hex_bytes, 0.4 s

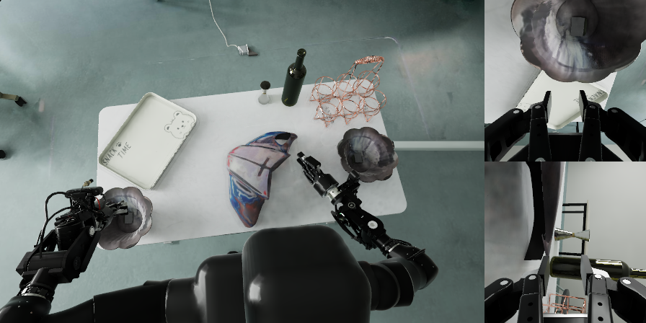R 203 1054 356, -54 23 81, -10 -97 22, 36. L -418 963 167, -3 91 41, -100 0 -8, 39. Camera 1166, -1 95 31, 100 1 0

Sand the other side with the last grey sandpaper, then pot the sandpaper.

81F8AA78680080080096480480C8057FD8047F08B2
